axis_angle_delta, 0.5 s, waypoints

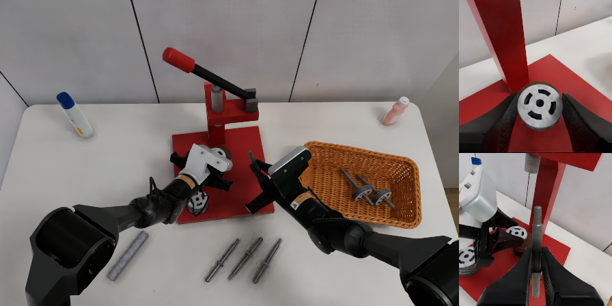R 367 -68 177, 77 55 -33, 61 -78 14, 10. L 434 30 100, 76 -46 -47, -52 -86 0, 50. Camera 6 5 927, 47 -1 -88, -2 -100 0

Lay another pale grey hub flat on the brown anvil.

right position: 1.4 0.9 -0.3; rotation: 0.95 -0.32 -0.05 4.1; gripper: 0.0
left position: 1.9 -0.9 -0.7; rotation: -0.13 -0.89 -0.43 0.7; gripper: 0.9
